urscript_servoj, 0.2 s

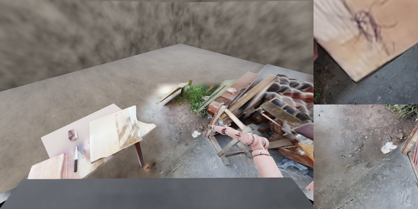R joints -102 84 116 -97 30 45 -16, 575 -462 188, 73 -1 -68, 0 -100 2, 81. L joints -67 -80 33 -53 -37 61 76, 42 780 7, -1 0 -100, -22 -98 1, 81. Torso joints 325. Base. Camera 57 1 909, 73 0 -68, -1 -100 0
servoj([-1.7740, 1.4685, 2.0331, -1.7013, 0.5257, 0.7882, -0.2860]) # right
rq_move(0) # right
servoj([-1.1620, -1.3942, 0.5824, -0.9230, -0.6469, 1.0589, 1.3287]) # left
rq_move(0) # left
set_torso([0.325])
set_base([0.000, 0.000, 0.0000])

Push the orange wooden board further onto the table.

servoj([-1.1823, -1.3825, 0.5947, -0.9170, -0.6336, 1.0626, 1.3065]) # left
set_base([0.000, 0.000, -0.0004])
